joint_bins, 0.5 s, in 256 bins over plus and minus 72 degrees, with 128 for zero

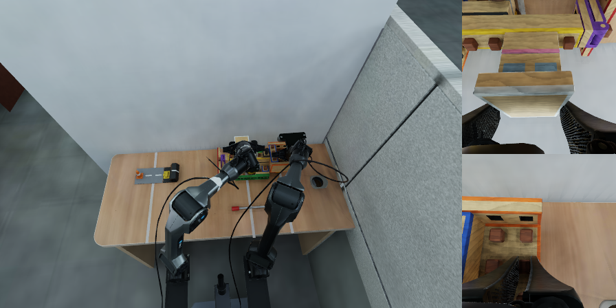R joints -28 108 -79 17 41 -38, 430 -323 108, 50 -1 -86, 1 -100 2, 13. L joints -49 108 -92 44 50 112, 426 -114 199, 75 0 -67, -1 100 -1, 63. Camera -173 -37 1026, 56 -3 -83, -4 -100 0

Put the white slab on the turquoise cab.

128 128 128 128 128 128 0 128 128 129 128 128 127 57
